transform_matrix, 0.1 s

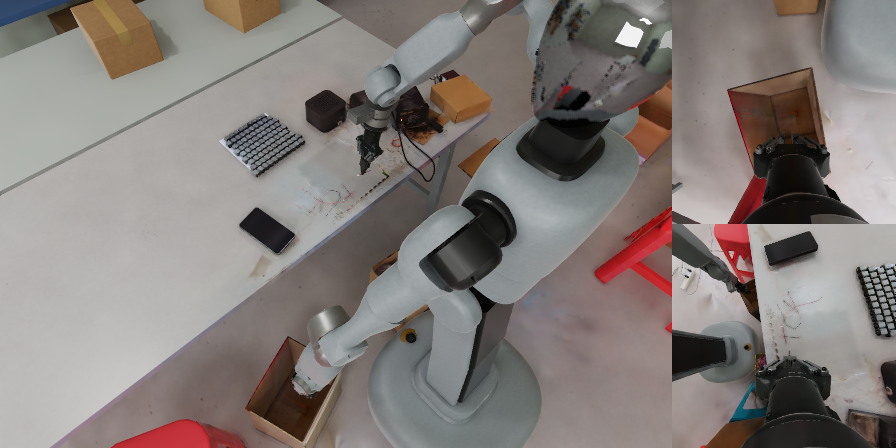R 474 -62 63, 0 20 -98, 99 -16 -3, 2. L 231 428 -445, 20 6 -98, -97 -12 -20, 16. Camera -152 625 1105, 42 -39 -82, -68 -74 0
right matrix: 0.162 0.987 0.001 0.474 0.967 -0.159 0.198 -0.062 0.195 -0.031 -0.980 0.063; gripper: 0.002
left matrix: 0.130 -0.971 0.199 0.231 -0.991 -0.120 0.057 0.428 -0.031 -0.205 -0.978 -0.445; gripper: 0.016

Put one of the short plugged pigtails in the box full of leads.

right matrix: 0.165 0.985 -0.041 0.409 0.958 -0.150 0.245 -0.070 0.235 -0.080 -0.969 0.066; gripper: 0.000
left matrix: 0.130 -0.983 0.130 0.236 -0.991 -0.134 -0.019 0.408 0.036 -0.126 -0.991 -0.407; gripper: 0.017
